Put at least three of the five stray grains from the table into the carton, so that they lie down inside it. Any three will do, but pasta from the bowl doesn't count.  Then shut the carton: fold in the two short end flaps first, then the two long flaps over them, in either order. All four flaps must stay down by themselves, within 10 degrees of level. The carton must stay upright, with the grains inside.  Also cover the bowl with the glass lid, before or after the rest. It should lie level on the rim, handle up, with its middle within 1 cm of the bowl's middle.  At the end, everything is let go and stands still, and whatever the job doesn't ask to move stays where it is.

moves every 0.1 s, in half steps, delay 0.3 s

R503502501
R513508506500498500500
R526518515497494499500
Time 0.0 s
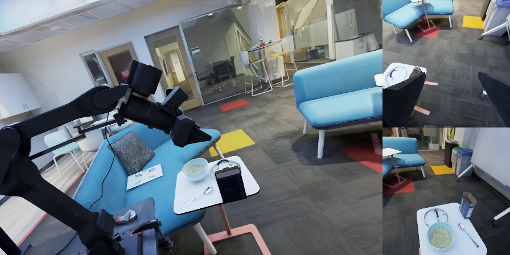C519 R492546364572566520525502403087

R540526521497492499500
R551534528497490497500
R557544534499486496500
R563556539499484496500
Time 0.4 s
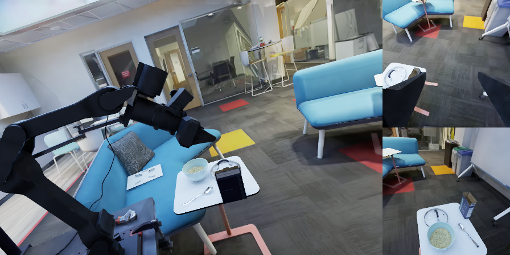C519 R495548366572566521527502404086

R567566544497482497500
R569576545496482495500
R566586548496480495500
R560596548496480493500
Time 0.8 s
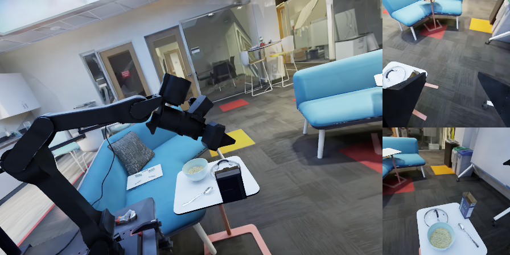C519 R507559373570565527536500407086

R551604549496480493500
R545610549498478492500
R536614547498478492500
R524618543495478491500
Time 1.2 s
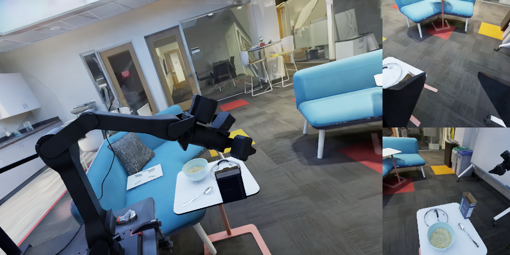C519 R519577382568564535549496413086

R513616540495476491500
R501616535497476490500
R491612532497478490500
R484606528497480490500
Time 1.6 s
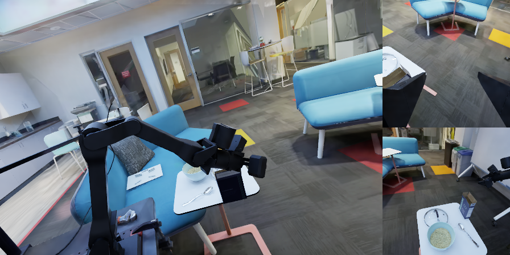C519 R525598390566562543559493420086

R476600524497480490500
R470592518498482492500
R466582513498484492500
R466572511498484492500
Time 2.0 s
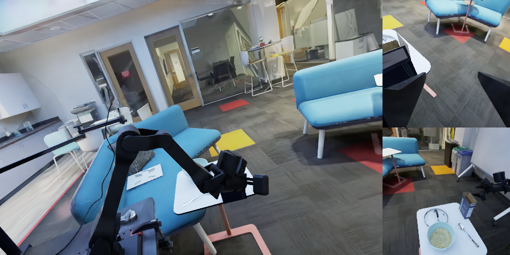C519 R523620396562559552571487431086

R466560507498486492500
R470548505500488494500
R474538504500492494500
R480528504499494496500
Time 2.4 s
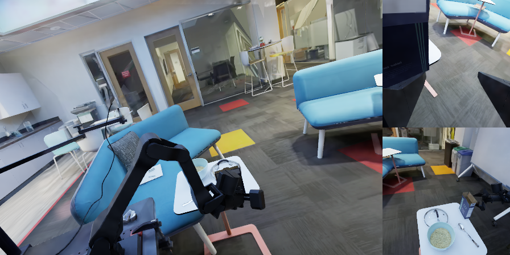C519 R516639399558556560579482441086

R488516502
R496504499
hold
hold
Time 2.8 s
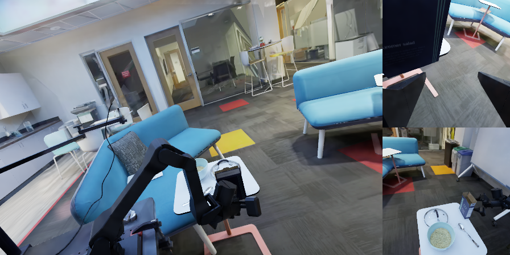C519 R511646400556554563581480445086

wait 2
R504506507
R505512515
R506512519
R504512518
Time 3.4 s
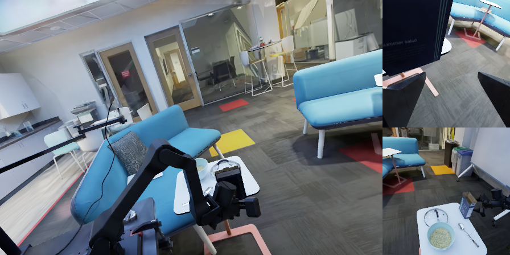C519 R511646400556555563581480446086

R507510515
R505504509
R501504510
R501504510
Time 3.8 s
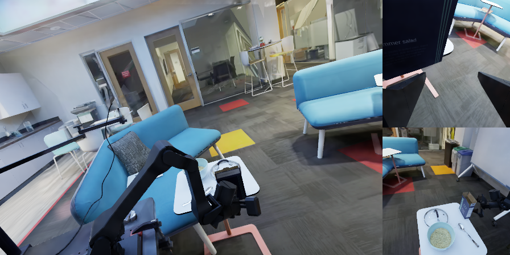C519 R511648402556555563581479446086

R502504512
R502504512
R501504510
R501506508
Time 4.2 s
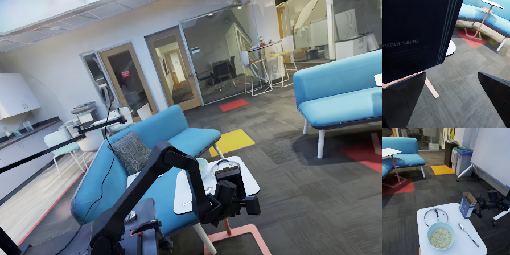C519 R512650405556555563582479446086

R500504506
R502502506
R501500508501500497500
R499500509
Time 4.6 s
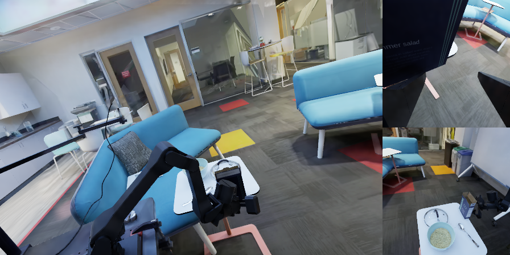C519 R512650406556555563581479446086

R501498510
R501500508
R501500508
R502500508
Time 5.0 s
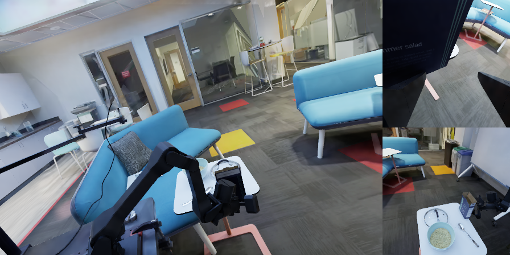C519 R512651408556554563581478446086

R503500510
R501500508
R500498506
hold
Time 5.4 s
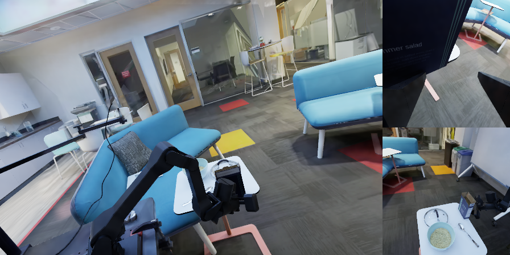C519 R512650410556554563581478446086

hold
hold
hold
R501494489
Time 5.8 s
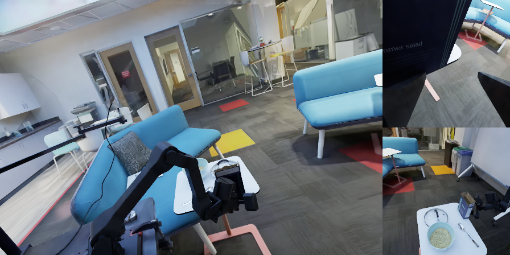C519 R512651410556554563581478446086

R500488479
R500484473
R500488479
R500482487
R498476492
R498472494
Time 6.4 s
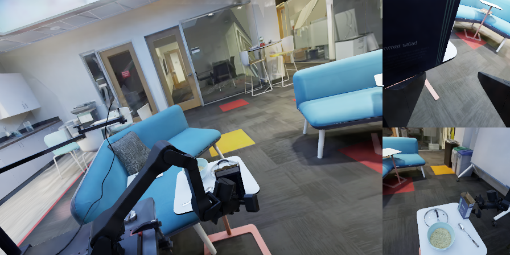C519 R512648407556554563581479445086

R500470494
R499472492
R498472494
R498470494
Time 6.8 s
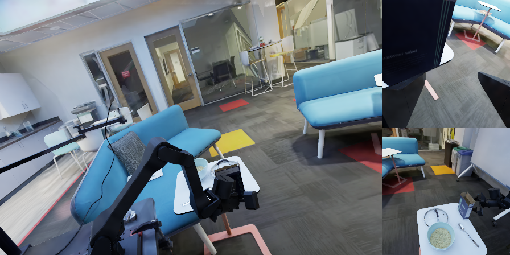C519 R512643405556554563581479445086

R499480496
R499482496
R498478494
R498472494
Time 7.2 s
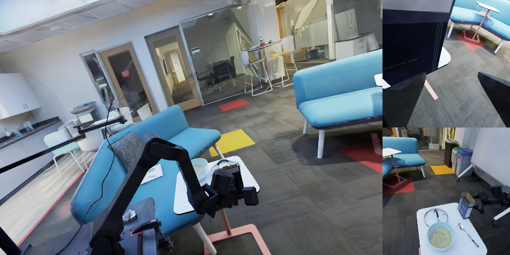C519 R512638404556554563581479445086

R498470494
R500470494
R500472494
R498472494
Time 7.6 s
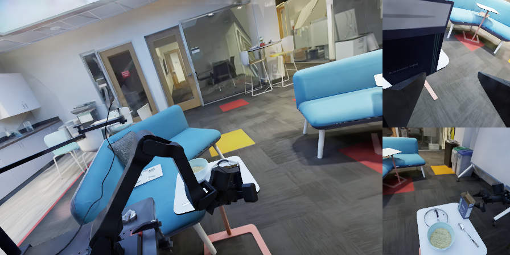C519 R512633404556554563581479445086

R499480496
R499482498
R499476498
R497472497
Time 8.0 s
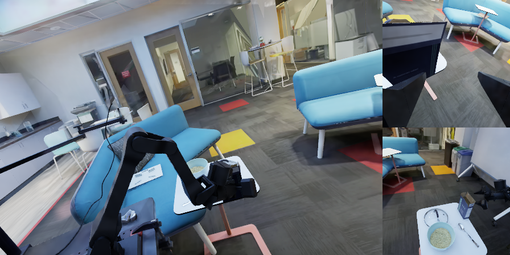C519 R512627403556554563581479445086

R497470497
R497470499
R499470498
R497472499
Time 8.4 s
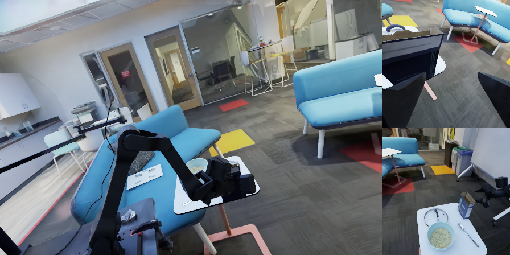C519 R512623402556554563581479445086

R499480498
R497482503501502504500
R497480509502506508500
R498472513502506508500
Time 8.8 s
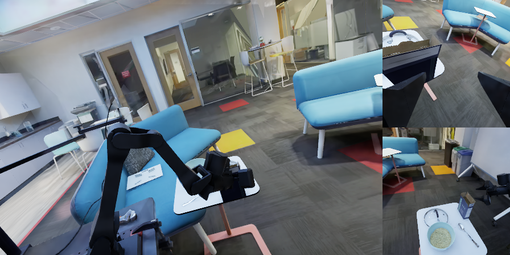C519 R512617402556554563581479445086

R497472511502506508500
R497472511504508507500
R497474511504508507500
R498472513504506507500
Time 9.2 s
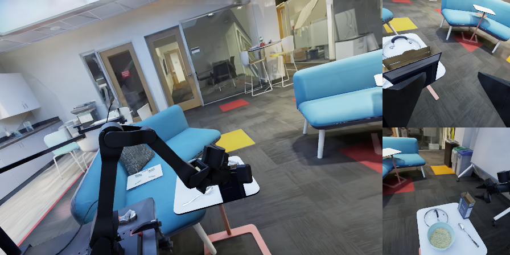C519 R511612404556555562580483443086

R500482506501504504500
R498488513501504504500
R498488520504506505500
R496486527504508507500
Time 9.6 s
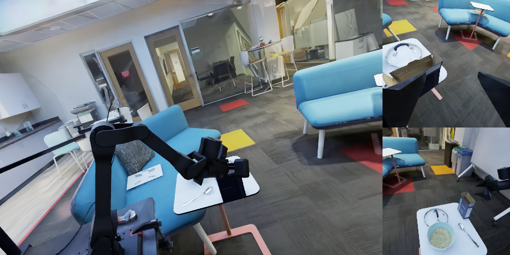C519 R511607406556556561578487439086

R498486526504508507500
R497486524502508508500
R496484527502506508500
R496486527504506507500
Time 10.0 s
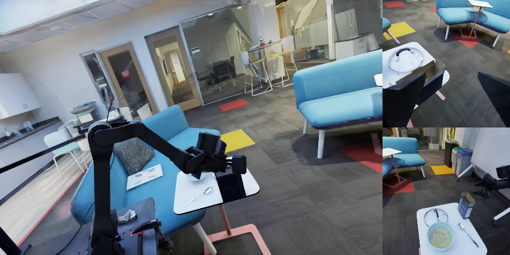C519 R510605410557557559576492435086

R497490518503504503500
R497494518501506504500
R497494524502506506500
R497494528504508507500
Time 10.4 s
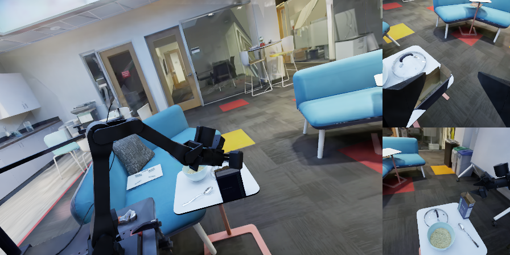C519 R509602415557559557573496432086

R497494528504506507500
R497494528504506507500
R497494528504506507500
R497496528502508508500
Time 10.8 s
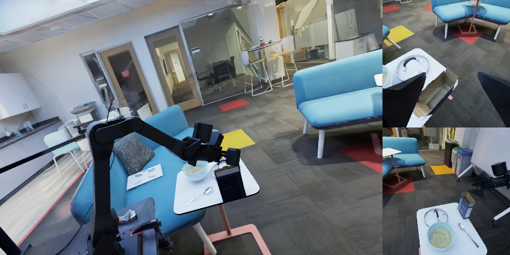C519 R509601420557560556570500429086

R498496520502506506500
R498498520502506506500
R497498524504506507500
R495496531504506507500
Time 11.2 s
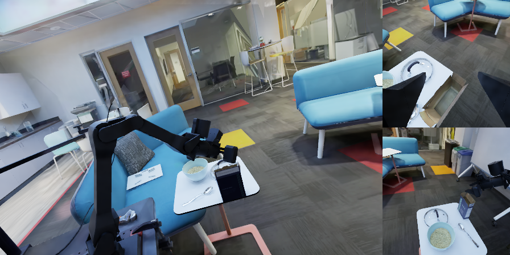C519 R508600425557562555567505426086

R497496528502506508500
R497496528502506508500
R497496528504508507500
R497498528504508507500
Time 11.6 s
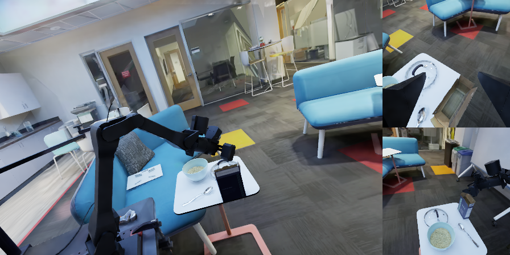C519 R507599431556563554563509423086

R498498520501504504500
R499498521502504506500
R497500524502506506500
R497498528504508507500
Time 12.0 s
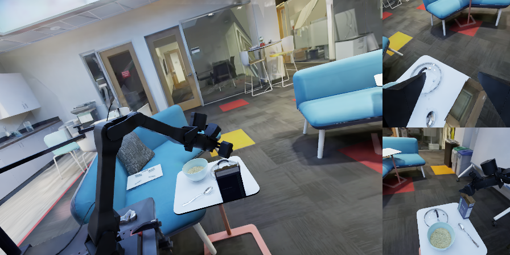C519 R507599436556564552559513420086

R497498528504508507500
R497498528504506507500
R497496530504506507500
R497500528502506508500
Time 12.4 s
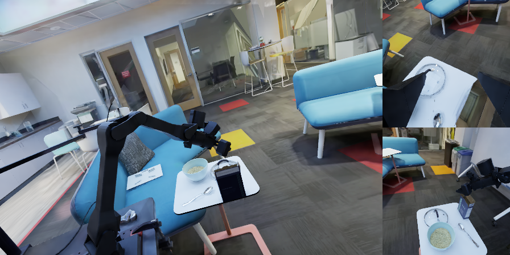C519 R506599441555566551555517418086

R498498520502504506500
R497500518501504504500
R497500518501506504500
R498498520503506503500
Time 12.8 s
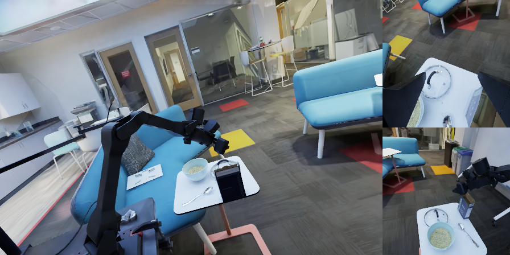C519 R506598447555567550550521416086

R497500518504504505500
R499500515
R498498513501502504500
R499500511
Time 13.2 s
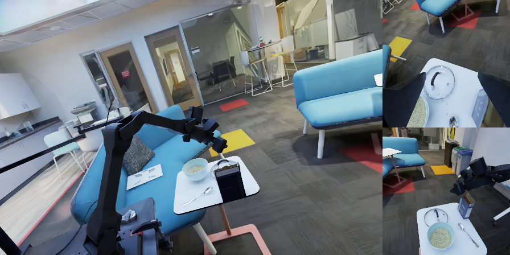C519 R505598450555568549548523415086

R499500511501504504500
R499500511
R499500509
R499500509501502502500
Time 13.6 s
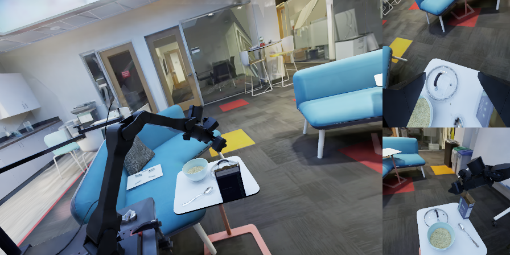C519 R505598453554569549545525414086

R499502509
R499500509501502502500
R499498509501502502500
R501498508501502504500
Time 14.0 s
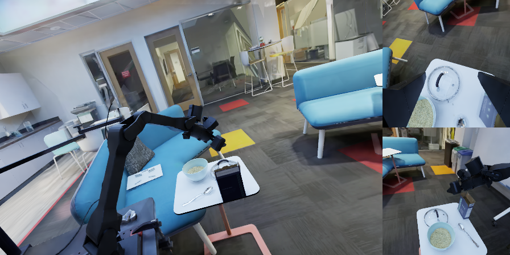C519 R505598454554569548544526414086

R501500510
R499502509501502502500
R499500509501502502500
R498500507
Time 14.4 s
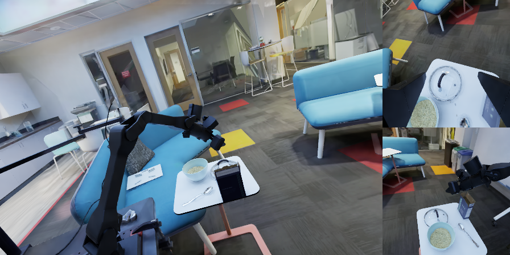C519 R504598456553570547541527413086

hold
hold
hold
hold
